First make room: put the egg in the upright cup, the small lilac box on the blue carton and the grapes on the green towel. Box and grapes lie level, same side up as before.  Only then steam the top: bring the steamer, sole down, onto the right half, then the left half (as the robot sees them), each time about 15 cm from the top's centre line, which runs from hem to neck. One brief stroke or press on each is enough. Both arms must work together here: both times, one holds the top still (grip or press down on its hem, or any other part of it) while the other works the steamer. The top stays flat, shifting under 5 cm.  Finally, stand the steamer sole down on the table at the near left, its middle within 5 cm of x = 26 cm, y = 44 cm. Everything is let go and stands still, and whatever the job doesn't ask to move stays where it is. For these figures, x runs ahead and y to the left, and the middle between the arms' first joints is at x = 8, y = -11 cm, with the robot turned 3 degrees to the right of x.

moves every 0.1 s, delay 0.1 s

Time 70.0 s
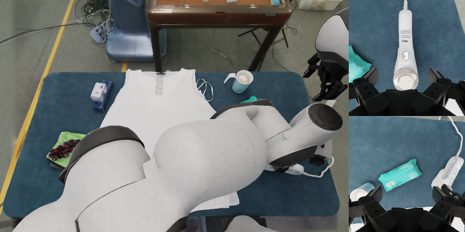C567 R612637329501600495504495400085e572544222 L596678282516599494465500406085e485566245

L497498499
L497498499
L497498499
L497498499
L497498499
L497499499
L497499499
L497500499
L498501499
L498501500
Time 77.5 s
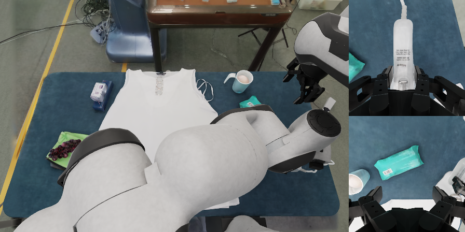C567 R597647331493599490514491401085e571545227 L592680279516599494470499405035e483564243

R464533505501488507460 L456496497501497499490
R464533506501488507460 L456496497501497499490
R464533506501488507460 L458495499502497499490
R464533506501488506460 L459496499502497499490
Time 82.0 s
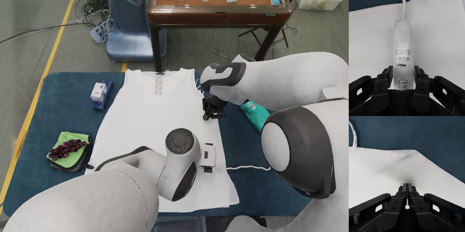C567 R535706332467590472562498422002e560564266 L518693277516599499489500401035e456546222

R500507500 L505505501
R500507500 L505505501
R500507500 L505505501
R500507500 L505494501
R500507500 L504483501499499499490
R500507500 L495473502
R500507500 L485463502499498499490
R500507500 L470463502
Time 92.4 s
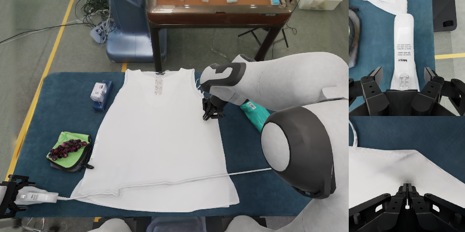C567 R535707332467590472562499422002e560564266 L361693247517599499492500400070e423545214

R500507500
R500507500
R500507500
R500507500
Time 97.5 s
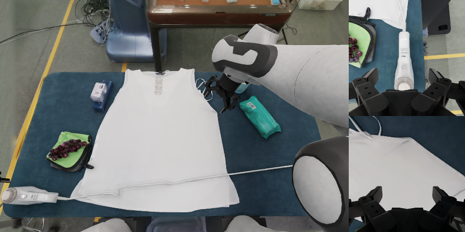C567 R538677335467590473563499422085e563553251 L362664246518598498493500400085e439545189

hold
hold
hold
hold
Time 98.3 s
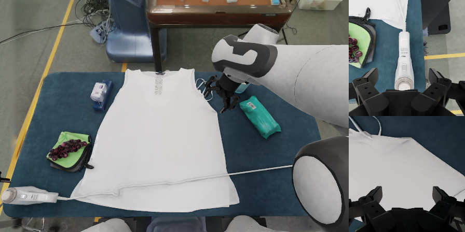C567 R538677335467590473563499422085e563553251 L362664246518598498492500400085e439545189

hold
hold
hold
hold
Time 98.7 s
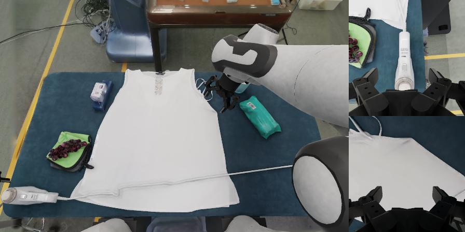C567 R538677335467590473562499422085e563553251 L362664247518598498493500400085e439545189

done
